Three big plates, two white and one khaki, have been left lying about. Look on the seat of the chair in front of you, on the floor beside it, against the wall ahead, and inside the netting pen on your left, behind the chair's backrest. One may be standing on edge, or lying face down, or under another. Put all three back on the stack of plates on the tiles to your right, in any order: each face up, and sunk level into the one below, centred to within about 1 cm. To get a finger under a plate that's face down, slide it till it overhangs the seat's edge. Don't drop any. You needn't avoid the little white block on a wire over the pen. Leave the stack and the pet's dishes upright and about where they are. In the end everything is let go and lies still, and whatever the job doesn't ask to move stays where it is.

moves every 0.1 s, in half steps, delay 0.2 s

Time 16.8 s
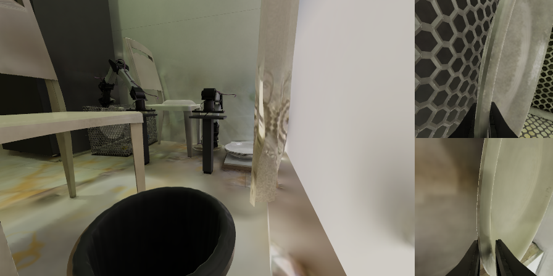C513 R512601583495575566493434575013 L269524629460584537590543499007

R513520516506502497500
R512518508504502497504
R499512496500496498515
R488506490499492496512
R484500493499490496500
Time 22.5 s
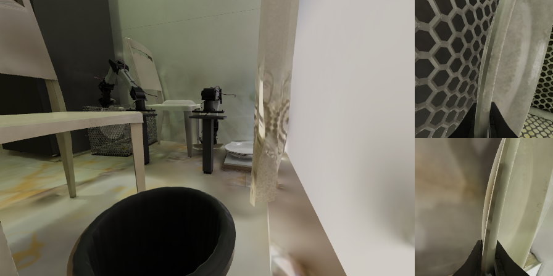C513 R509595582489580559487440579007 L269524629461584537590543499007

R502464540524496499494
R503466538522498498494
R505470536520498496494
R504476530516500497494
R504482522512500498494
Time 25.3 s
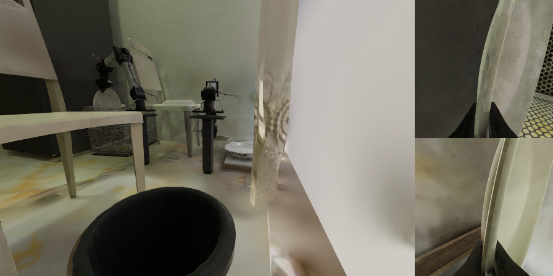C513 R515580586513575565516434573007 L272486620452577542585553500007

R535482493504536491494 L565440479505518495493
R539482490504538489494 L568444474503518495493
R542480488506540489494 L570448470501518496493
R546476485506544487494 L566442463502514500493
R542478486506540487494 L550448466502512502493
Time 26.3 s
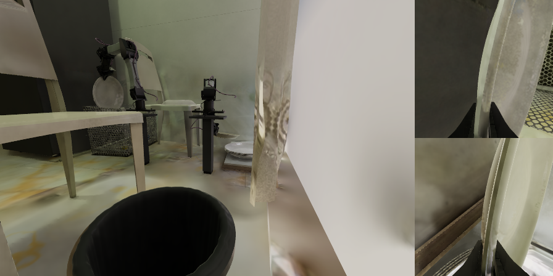C513 R521574585535570563538428558007 L285460610449572548580560495007

R549488460503544483494 L536448446500500512493
R552488453503548483494 L538448434498498513493
R548490454501542484494 L530458443498498513493
R549494448499544482494 L532454443499496515493
R550498443496546480494 L533456441499494515493
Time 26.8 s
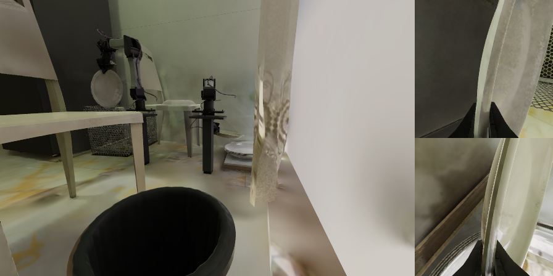C513 R525572583546567559547426548007 L292448600444568547576565497007

R551500439496550478494 L535454430499490515493
R548500444494544479494 L527462440499490515493
R548500444493546477494 L527458440499488516493
R546502442491548477494 L529458439500488518493
R547502440491550475494 L531454431502486520493
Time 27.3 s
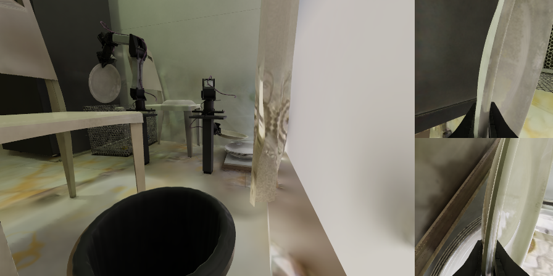C513 R528573578555566551555425538007 L298439590437564544571570500007

R544498443491544475494 L523462442501488518493
R543494447490544471494 L524454446502488522493
R537490452490544471494 L523450449505486524493
R536490454490544469494 L525444440505484527493
R536486454490538469494 L517452452505486524493
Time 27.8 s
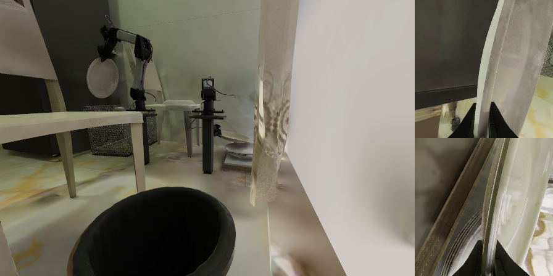C513 R530576576562567541561426528007 L304431579428557540564577506007

R536484452486536468494 L518442456507486527493
R533482451483536467494 L519438460510486531493
R531480451481536465494 L518432458511484535493
R530478457483536467494 L522416457514484540493
R530476455482538469494 L519400464517486546493
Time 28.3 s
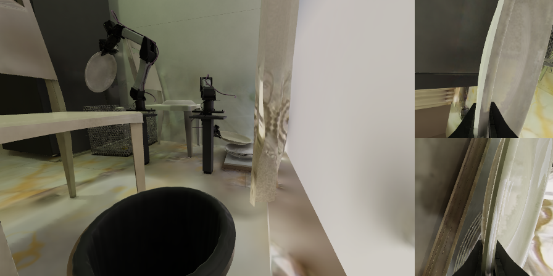C513 R529577578567567532565426517007 L311423570419547536554583514007

R533476449480536469494 L512402469517486546493
R534470455480538471494 L515398475518488550493
R537466460481540475494 L520392476520490551493
R538462464481538477494 L520394478520492549493
R538458464482538479494 L527388481520494551493
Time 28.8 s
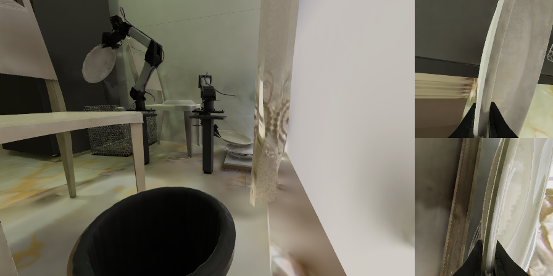C513 R528577583570567523569427502007 L318411564410530533538590521007

R538454464482540481494 L531384484521496553493
R539454460480540481494 L532386488521498553493
R543460437473540479494 L540382488521500555493
R542466414465540476494 L547382491521502555493
R543470396459538475494 L547386493519504553493
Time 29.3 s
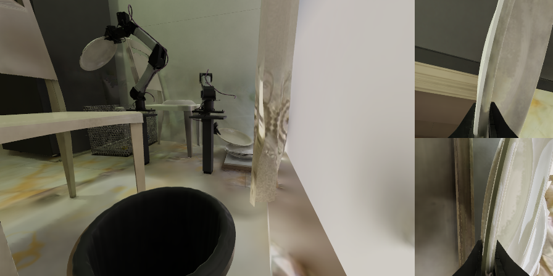C513 R528574590569571512572433482007 L326398561406509533519594529007

R544476381452532475494 L556388495519506553493
R545482373448528473494 L565386498519508555493
R542488370446522474494 L565390498519510553493
R541490374446516474494 L570392492517510554493
R539490376446512474494 L573394486517508556493
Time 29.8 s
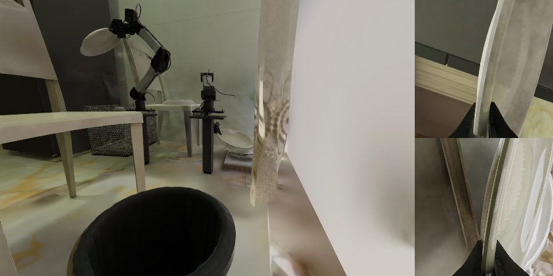C513 R529574585566575496570436469007 L337385561409486538500594535007

R536486383446508474494 L575400487517508554493
R537480397450504473494 L584400492517514554493
R535476408452498473494 L588404493515518554493
R534472414454496472494 L582414492514516550493
R534472414454496472494 L587418485516518550493
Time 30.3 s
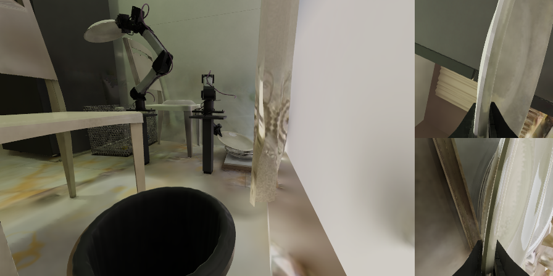C513 R530577579564576486568436465007 L349373560417465544484590541007

R534472414454496472494 L587420477518516550493
R534472414452494473494 L577430477517514546493
R535468418454494472494 L571436478516516542493
R535462428458494474494 L561446478515514536493
R534458444464492474494 L551454480514514532493
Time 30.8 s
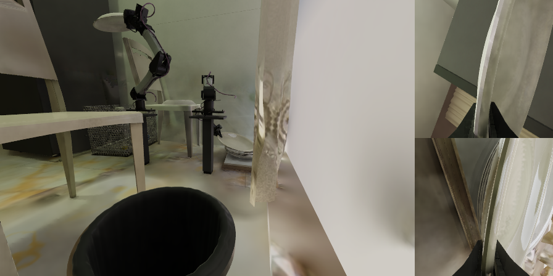C513 R530578577564575483568434467007 L364364560435448555475583550007

R530458457471492475494 L543460481514510528493
R524462465473492479494 L537464483513510526493
R518468468477494484494 L531468484512512522493
R513476473481494487494 L528472486512514520493
R508484480486496492494 L524474487512512518493
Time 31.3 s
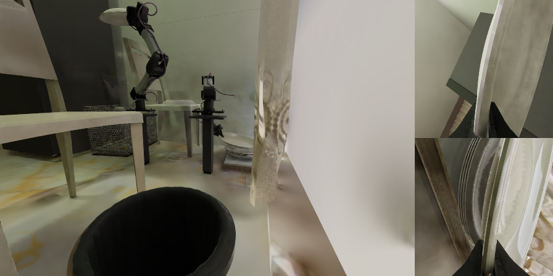C513 R533576572569568476563427474007 L373360559449439560472578556007

R503490485489498496494 L522476486511508516493
R500494488494500499494 L518478486511504514493
R498498492 L516480489511506514493
L516478489511508514493
L514480487511506512493
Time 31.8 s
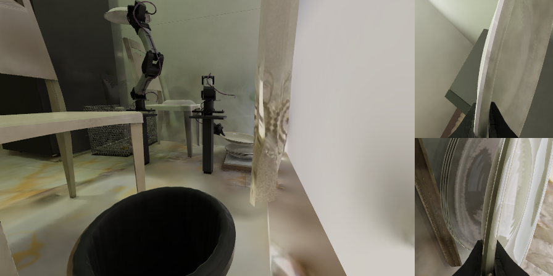C513 R534573569573563473560422481007 L376359559458437565475577559007

L509480486511500512493
L503482485512494510493
L503482485512492510493
L503482485512494510493
L501482485512494508493
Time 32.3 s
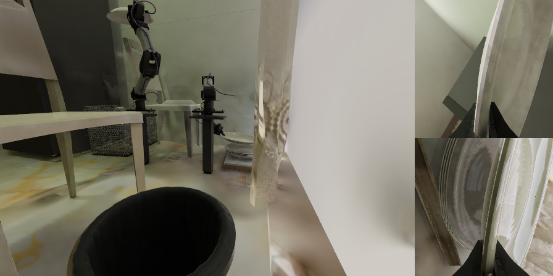C513 R534573568573563473560422481007 L378358560464436568478577560007

R498502502 L501482485512494508493
R498502502 L501484485509494506493
L500488488509496504493
R498502502 L500492490506496501493
L499496496
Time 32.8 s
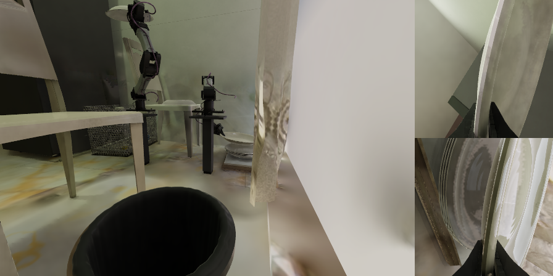C513 R534573568573563473560422481007 L378357559465433565474574563007

R498502502
L496504503
L497504505
L497504505
L499504504
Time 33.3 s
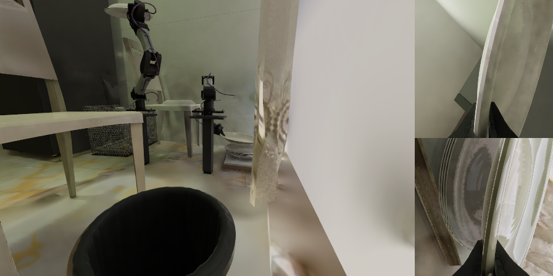C513 R534573568573563473560422481007 L378355557465430562471571564007

L499504504
L497504505
L499504504
L499504504
hold
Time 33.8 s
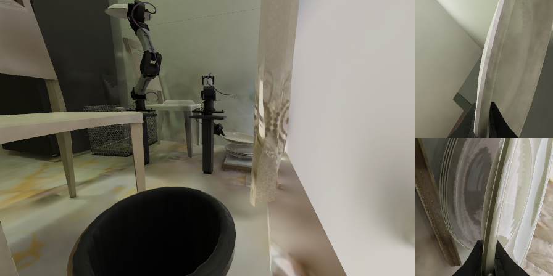C513 R534573568573563473560422481007 L378356557464430562473572564007

hold
hold
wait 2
R513516493
R526532485500498500494
R538548476
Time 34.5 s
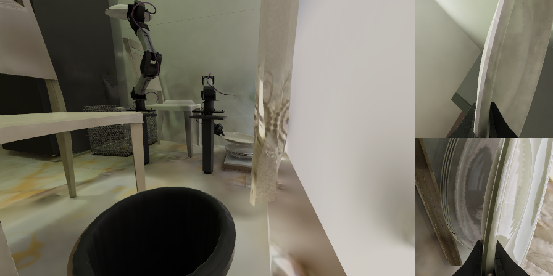C513 R534573568573563473560423480007 L378356558464431563473572564007

R545556471
R546554477497494496494
R545550491499492494494
R542540504500490490494
R538532509500490488494
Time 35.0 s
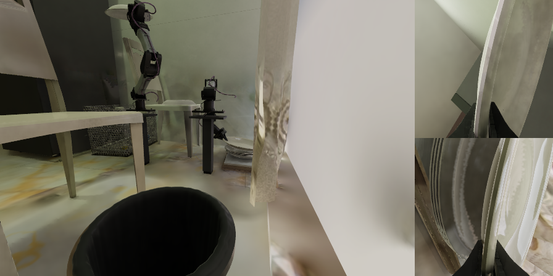C513 R540582562570565471562424480007 L378356558464431563473572564007

R529522515502492487494
R521518516502494491494
R515514513505496495494
R512510510505498495494
R512504508504498497514
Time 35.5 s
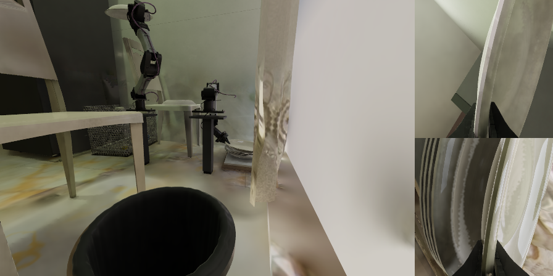C513 R544587562573562472560422483007 L378356558464431563473572564007

R513498504504498497514
R515494503509498513528
R515490503514500530516
R512488512519500545517
R510492533526500552509
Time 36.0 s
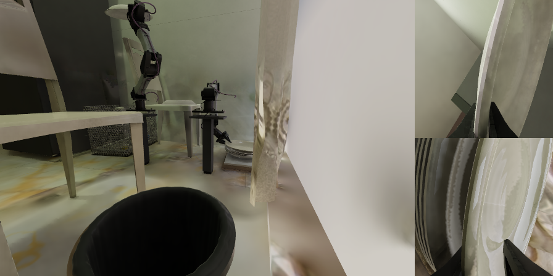C513 R546587560573562472560422484031 L378356558464431563473572564007

R497504547531498557505
R486512554534496559500
R477514549532496561500
R471514550534496561500
R464508556530496547500
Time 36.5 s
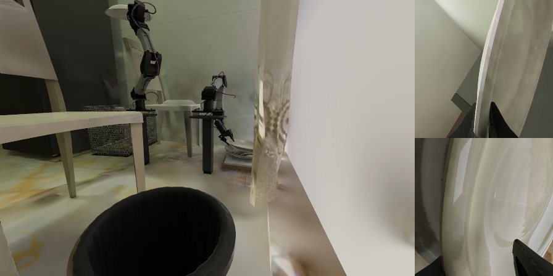C513 R547584557555579473577440478044 L378356558464431563473572564007

R459502561527494532500
R455498564524494520500
R452494558521494514500
R438472559518498511500
R426448561518500511500
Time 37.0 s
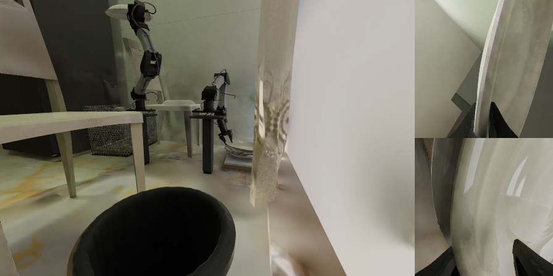C513 R542585559536591479588459475044 L378356558464431563473572564007

R444454556516502509500
R462474544516504509500
R478498525512506512500
R483506518509504513500
R484506521511502512500
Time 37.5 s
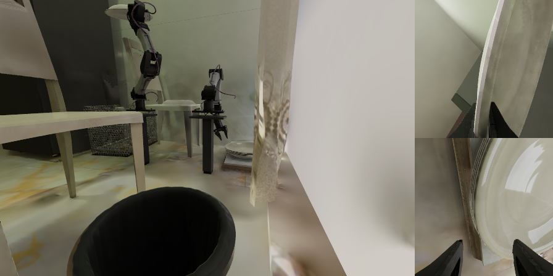C513 R534578565537591483588460475044 L378356558464431563473572564007

R484506523511502512500
R484506523511500512500
R488504523510500510500
R492502522509500506500
R498500519507500503500
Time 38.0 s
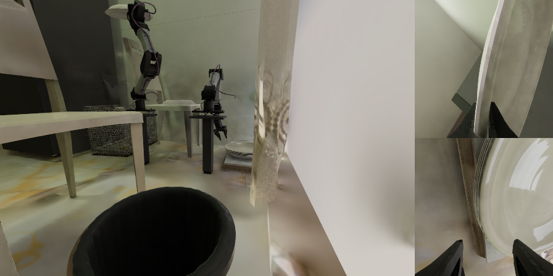C513 R533578564534593483589463474044 L378356558464431563473572564007

R501498514
R502498510
R503498504
hold
hold
